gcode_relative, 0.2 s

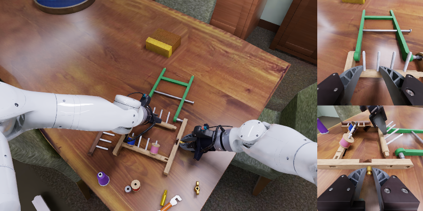R 486 35 19, 5 76 -64, 100 -6 0, 13. L 557 199 35, 57 -4 -82, -6 -100 0, 36. Camera 84 6 804, 56 18 -81, 30 -95 0

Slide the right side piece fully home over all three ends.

T1 G91 G1 X0.7 Y2.7 Z0.0 A0.0 B0.0 C0.0 S0.0
T2 G91 G1 X0.0 Y0.0 Z0.0 A0.0 B0.0 C0.0 S0.0
